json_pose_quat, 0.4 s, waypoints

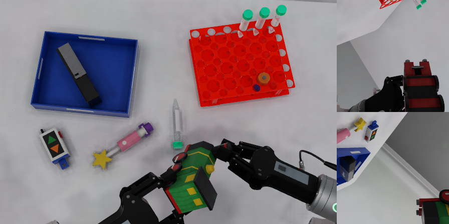R 287 -54 305, 44 90 -6, -60 34 72, 16. L 222 20 335, 55 -84 -1, 73 47 50, 48. Camera 172 31 932, 27 0 -96, 0 -100 0
{"right": {"position": [0.287, -0.054, 0.305], "rotation": [0.392, -0.111, 0.719, 0.563], "gripper": 0.016}, "left": {"position": [0.222, 0.020, 0.335], "rotation": [0.685, 0.487, 0.516, -0.164], "gripper": 0.048}}

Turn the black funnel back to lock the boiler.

{"right": {"position": [0.285, -0.058, 0.312], "rotation": [0.410, -0.119, 0.731, 0.533], "gripper": 0.000}, "left": {"position": [0.222, 0.021, 0.334], "rotation": [0.683, 0.488, 0.517, -0.166], "gripper": 0.004}}
